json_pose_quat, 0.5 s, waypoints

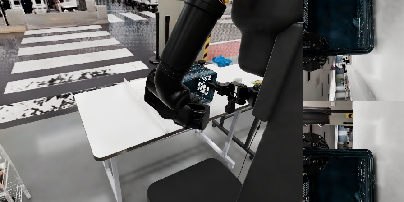R 387 -214 116, 98 -4 -20, 4 100 0, 8. L 395 78 115, 98 -3 -21, 3 100 0, 11. Camera -361 584 660, 74 -39 -55, -47 -88 1
{"right": {"position": [0.387, -0.214, 0.116], "rotation": [0.633, 0.016, 0.774, -0.013], "gripper": 0.008}, "left": {"position": [0.395, 0.078, 0.115], "rotation": [0.629, 0.013, 0.777, -0.012], "gripper": 0.011}}

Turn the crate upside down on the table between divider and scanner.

{"right": {"position": [0.386, -0.213, 0.114], "rotation": [0.630, 0.015, 0.777, -0.014], "gripper": 0.036}, "left": {"position": [0.392, 0.075, 0.114], "rotation": [0.628, 0.016, 0.778, -0.012], "gripper": 0.035}}
